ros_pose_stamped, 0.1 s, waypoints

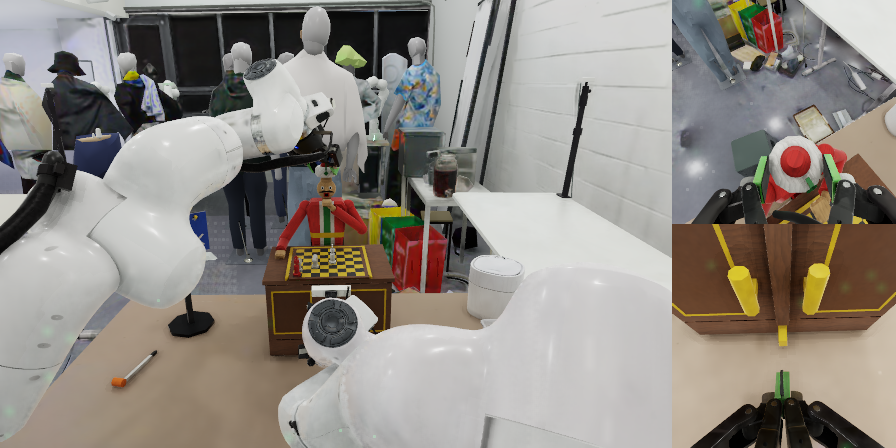R 445 -4 69, 72 3 -69, 4 -100 -1, 1. L 771 10 398, 64 -33 -70, -47 -88 -1, 56. Camera -309 -22 623, 94 0 -33, 0 -100 -1
right_pose: {position: {x: 0.4446, y: -0.0040, z: 0.0694}, orientation: {x: -0.919, y: -0.015, z: -0.394, w: 0.010}}
right_gripper: {position: 0.0006}
left_pose: {position: {x: 0.7705, y: 0.0096, z: 0.3976}, orientation: {x: 0.894, y: -0.225, z: 0.378, w: 0.090}}
left_gripper: {position: 0.0561}

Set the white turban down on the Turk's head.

right_pose: {position: {x: 0.4448, y: -0.0047, z: 0.0697}, orientation: {x: -0.918, y: -0.015, z: -0.395, w: 0.008}}
right_gripper: {position: 0.0009}
left_pose: {position: {x: 0.7695, y: 0.0087, z: 0.3866}, orientation: {x: 0.893, y: -0.226, z: 0.378, w: 0.092}}
left_gripper: {position: 0.0154}
